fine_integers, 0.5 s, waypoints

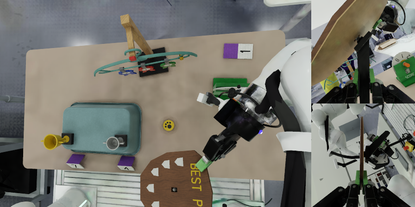R 347 -231 359, -75 64 -16, -15 -40 -90, 7. L 255 -143 268, 96 -18 23, -7 -91 -41, 21. Camera 467 -210 860, 5 19 -98, 1 -98 -19
34700,-23142,35903,-17794,-4026,9282,709,25499,-14295,26794,-17488,5558,-23017,2061

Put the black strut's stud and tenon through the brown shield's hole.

34662,-23378,35517,-17719,-3975,9191,0,25497,-14311,26804,-17486,5561,-23003,3
